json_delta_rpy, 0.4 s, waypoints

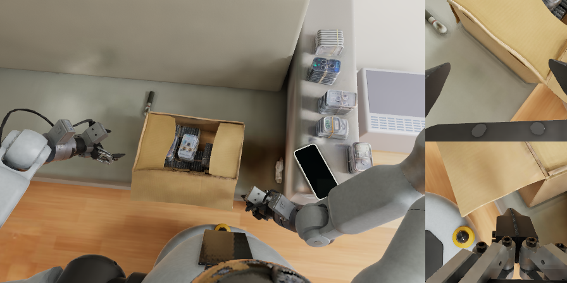R 246 -56 142, 28 55 -79, 89 -45 0, 0. L 371 375 216, 37 -44 -82, -76 -65 0, 98. Camera 116 33 1101, 31 3 -95, 10 -100 0

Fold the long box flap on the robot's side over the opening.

{"right": {"position": {"x": -4.5, "y": -2.7, "z": -6.9}, "rotation": {"roll": 0.5, "pitch": -0.1, "yaw": 0.8}}, "left": {"position": {"x": 2.0, "y": 8.4, "z": 2.1}, "rotation": {"roll": -0.1, "pitch": -0.4, "yaw": -0.1}}}
